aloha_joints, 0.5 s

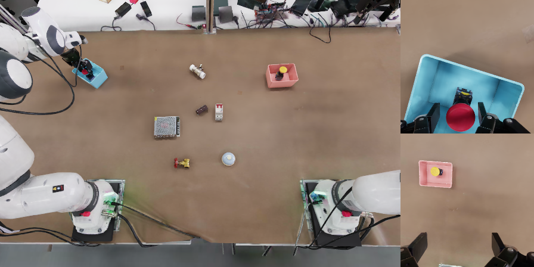R joints 0 4 0 -90 -1 89 -7, 556 -528 428, -11 -1 -99, 13 -99 -1, 85. L joints 11 36 3 -99 -5 135 32, 647 676 72, 0 0 -100, -28 -96 0, 54. Camera -12 36 938, 32 2 -95, 0 -100 -2
[0.190, 0.623, 0.057, -1.724, -0.087, 2.353, 0.562, 0.63, 0.002, 0.062, 0.005, -1.578, -0.015, 1.553, -0.119, 1.00]

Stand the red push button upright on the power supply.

[0.189, 0.607, 0.057, -1.747, -0.087, 2.361, 0.563, 0.64, 0.002, 0.062, 0.005, -1.578, -0.015, 1.553, -0.119, 1.00]
